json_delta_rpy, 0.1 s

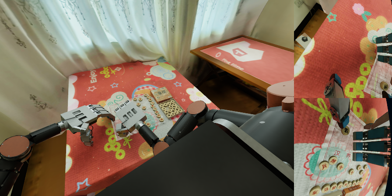R 491 -115 29, 9 -12 -99, -90 42 -13, 25, tips -99 -66 135, -94 -104 131, -69 -120 128, -42 -135 123. L 526 47 33, -3 24 -97, 78 -60 -17, 145, tips -104 36 147, -158 206 126, -127 221 126, -95 234 127. Base. Head -32 46. Camera 120 -32 613, 60 -36 -71, -52 -85 0

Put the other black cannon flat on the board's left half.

{"right": {"position": {"x": 0.1, "y": 0.1, "z": 0.5}, "rotation": {"roll": 0.1, "pitch": 0.2, "yaw": 0.1}, "grip": 0.24, "index": {"index_x": -0.8, "index_y": -1.2, "index_z": 0.7}, "middle": {"middle_x": -0.7, "middle_y": -1.2, "middle_z": 0.7}, "ring": {"ring_x": -0.7, "ring_y": -1.2, "ring_z": 0.8}}}
